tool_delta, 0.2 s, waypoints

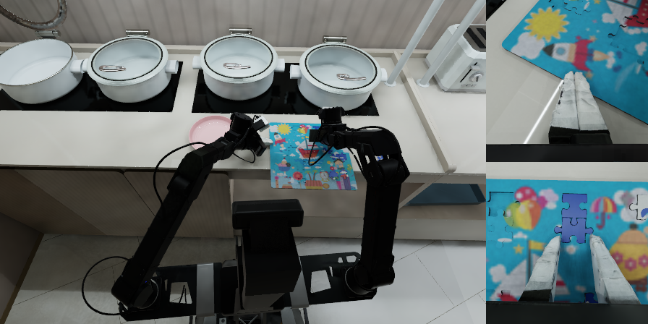R 300 791 643, 1 74 67, 100 1 -2, 34. L 109 794 610, 77 50 40, 46 1 -89, 0. Camera 809, 0 84 55, 100 0 0

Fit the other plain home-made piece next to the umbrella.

R506500493500502500499
